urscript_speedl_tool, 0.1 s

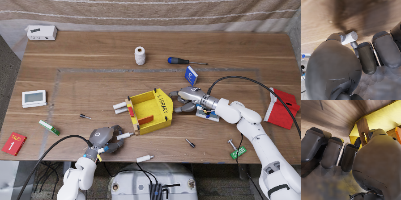R 94 993 438, -67 71 -20, 29 0 -96, 20, tips -34 -151 231, -31 -177 232, -14 -149 134, 6 -152 126, 27 -156 120. L -130 1019 297, 48 86 16, -31 -1 95, 16, tips -37 154 229, -39 176 229, -9 137 133, 10 139 129, 36 142 125. Camera 1037, 0 90 43, 100 0 0

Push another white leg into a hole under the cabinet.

speedl(in_tool([0.000, 0.000, 0.000, 0.00, 0.00, 0.00]), a=5) # right
rq_move(255) # right
set_thumb([0.000, 0.000, 0.000]) # right
set_index([0.000, 0.000, 0.000]) # right
set_middle([0.000, 0.000, 0.000]) # right
set_ring([0.000, 0.000, 0.000]) # right
set_little([0.000, 0.000, 0.000]) # right
speedl(in_tool([-0.031, 0.005, 0.015, 0.00, 0.00, 0.00]), a=5) # left
rq_move(255) # left
set_thumb([0.000, 0.000, 0.000]) # left
set_index([0.000, 0.000, 0.000]) # left
set_middle([0.000, 0.000, 0.000]) # left
set_ring([0.000, 0.000, 0.000]) # left
set_little([0.000, 0.000, 0.000]) # left
